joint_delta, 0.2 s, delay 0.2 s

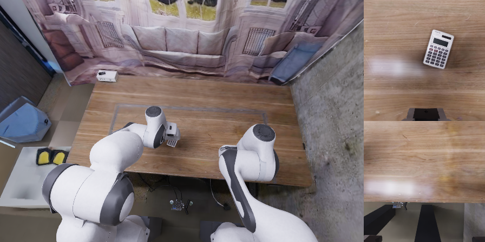R joints 0 -39 1 -158 1 119 46, 329 -244 322, 0 0 -100, 0 -100 0, 78. L joints -7 6 -7 -141 -6 144 36, 455 127 166, -6 -7 -100, 0 -100 7, 0. Camera 67 -2 1149, 46 3 -89, 7 -100 0

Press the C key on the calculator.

L488618490578497534486500
